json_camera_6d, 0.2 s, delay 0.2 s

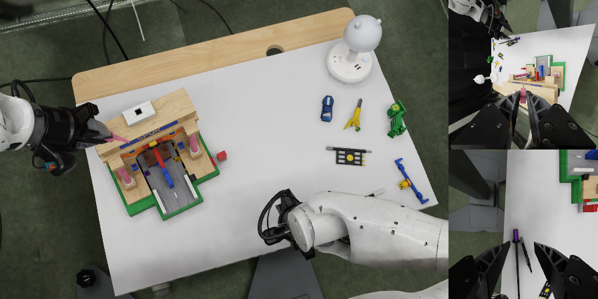R 143 166 1118, -12 18 98, -35 -93 13, 43. L -218 -26 916, 53 10 84, -77 48 43, 9. Camera 1230, 0 -32 -95
{"right": {"position": [0.143, 0.166, 1.118], "rotation": [-0.929, 0.327, -0.176, -0.350, -0.928, 0.126], "gripper": 0.043}, "left": {"position": [-0.218, -0.026, 0.916], "rotation": [0.363, 0.871, -0.331, -0.766, 0.482, 0.426], "gripper": 0.009}}

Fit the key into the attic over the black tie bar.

{"right": {"position": [0.148, 0.178, 1.151], "rotation": [-0.923, 0.352, -0.158, -0.383, -0.883, 0.272], "gripper": 0.044}, "left": {"position": [-0.254, -0.022, 0.914], "rotation": [0.134, 0.971, -0.197, -0.871, 0.210, 0.444], "gripper": 0.000}}
